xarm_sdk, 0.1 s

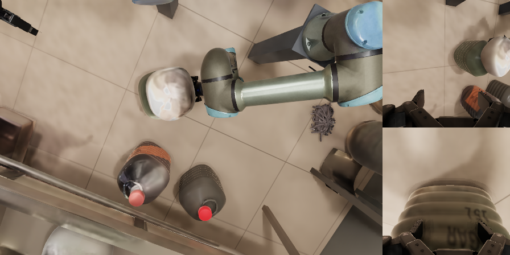R -380 10 139, -30 48 -82, -82 -57 -4, 88. L -402 621 637, -18 -41 -89, 1 -91 42, 87. Camera -314 85 1531, -18 -14 -97, 43 -90 5
right.set_servo_cartesian([-379.7, 9.5, 138.7, -177.5, 34.6, -53.5])
right.set_gripper_position(850)
left.set_servo_cartesian([-401.7, 621.1, 637.1, 155.1, 9.5, -4.0])
left.set_gripper_position(844)

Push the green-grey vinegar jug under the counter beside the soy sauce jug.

right.set_servo_cartesian([-388.0, 21.8, 146.8, -178.1, 35.6, -53.9])
left.set_servo_cartesian([-401.8, 621.0, 637.1, 155.1, 9.5, -4.0])
left.set_gripper_position(845)
